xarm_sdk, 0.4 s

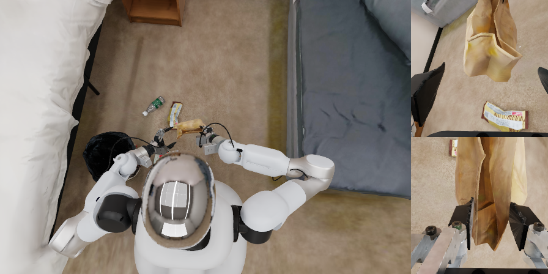R 424 0 279, 55 47 -69, 74 11 67, 32. L 378 135 293, 66 -64 -39, -63 -19 -76, 93. Camera 26 -42 1438, 29 1 -96, 8 -100 1
right.set_servo_cartesian([424.3, -0.4, 279.4, 135.9, -16.8, 113.9])
right.set_gripper_position(268)
left.set_servo_cartesian([378.3, 135.5, 292.6, -117.2, -31.6, -118.9])
left.set_gripper_position(779)

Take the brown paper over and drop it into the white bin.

right.set_servo_cartesian([424.3, -0.4, 279.4, 135.9, -16.9, 113.9])
right.set_gripper_position(5)
left.set_servo_cartesian([398.1, 117.8, 281.3, -117.2, -31.6, -118.8])
left.set_gripper_position(767)
